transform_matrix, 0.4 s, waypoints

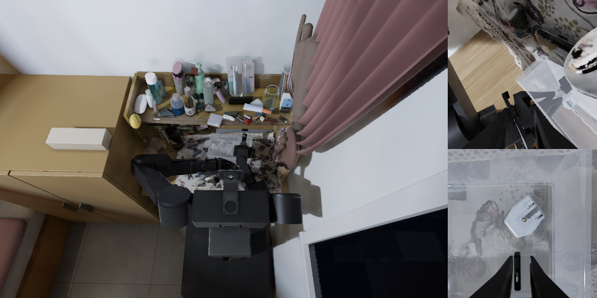R 436 -85 44, 39 -7 -92, -13 -99 2, 17. L 338 -18 92, 21 -93 -30, 55 37 -75, 28. Camera -193 27 1303, 46 0 -89, 2 -100 1
right matrix: 0.911 -0.131 0.392 0.436 -0.112 -0.991 -0.072 -0.085 0.398 0.022 -0.917 0.044; gripper: 0.017
left matrix: -0.806 0.554 0.207 0.338 0.012 0.366 -0.931 -0.018 -0.592 -0.748 -0.301 0.092; gripper: 0.028

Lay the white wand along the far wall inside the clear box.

right matrix: 0.831 -0.023 0.556 0.429 -0.068 -0.996 0.061 -0.074 0.552 -0.088 -0.829 0.099; gripper: 0.036
left matrix: -0.763 0.635 0.123 0.332 0.188 0.399 -0.898 -0.012 -0.619 -0.661 -0.423 0.098; gripper: 0.037
